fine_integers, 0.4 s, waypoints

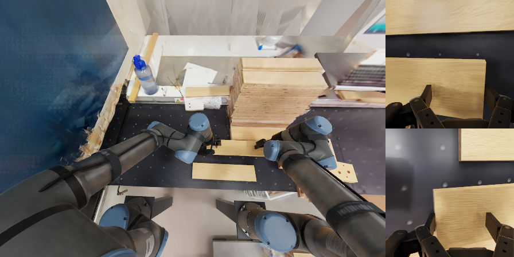R 357 -385 90, 0 25 -97, 2 97 25, 73. L 359 -84 86, -1 -24 -97, 1 97 -24, 76. Camera 116 -3 811, 44 3 -90, 4 -100 -1
35743,-38458,8968,-241,-31126,-4003,7314,35879,-8387,8611,-92,-31134,3832,7571

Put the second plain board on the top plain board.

24695,-32848,7902,-163,-31145,-4180,7253,24828,-3500,7873,-145,-31170,4030,7469
